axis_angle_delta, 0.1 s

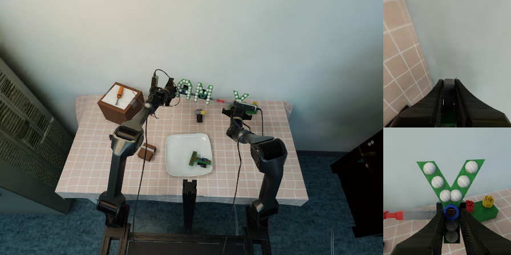R 503 -242 156, 93 -20 -31, -23 -97 -6, 20. L 610 91 151, 75 -24 -61, 59 -17 79, 12. Camera -190 -1 1019, 54 -1 -84, 1 -100 2

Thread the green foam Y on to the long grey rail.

right position: 0.3 0.4 0.1; rotation: -0.51 -0.18 0.84 0.5; gripper: 1.9
left position: 0.0 0.0 0.0; rotation: -0.82 -0.04 0.57 0.1; gripper: 0.0
